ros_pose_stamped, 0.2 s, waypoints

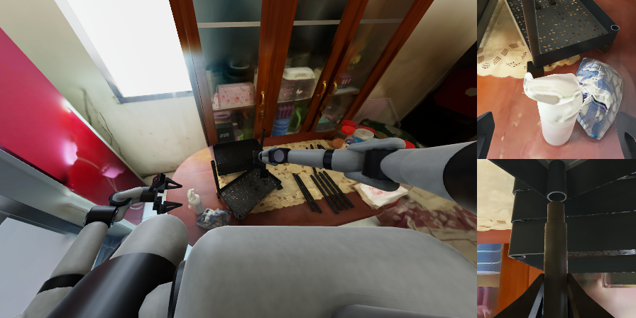R 615 -60 144, 70 5 -71, -6 100 0, 15. L 351 317 173, 26 -83 -50, -95 -30 0, 89. Base. Camera 65 60 691, 70 1 -72, 1 -100 0
right_pose: {position: {x: 0.6150, y: -0.0596, z: 0.1443}, orientation: {x: -0.029, y: 0.925, z: 0.013, w: 0.379}}
right_gripper: {position: 0.0153}
left_pose: {position: {x: 0.3515, y: 0.3165, z: 0.1729}, orientation: {x: 0.699, y: -0.511, z: 0.403, w: 0.297}}
left_gripper: {position: 0.0889}
base: {forward: 0.0000, left: 0.0000, turn_left: 0.000}

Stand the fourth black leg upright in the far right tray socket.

right_pose: {position: {x: 0.6190, y: -0.0595, z: 0.1403}, orientation: {x: -0.029, y: 0.924, z: 0.012, w: 0.380}}
right_gripper: {position: 0.0000}
left_pose: {position: {x: 0.3517, y: 0.3161, z: 0.1734}, orientation: {x: 0.699, y: -0.509, z: 0.403, w: 0.300}}
base: {forward: 0.0000, left: 0.0000, turn_left: 0.001}
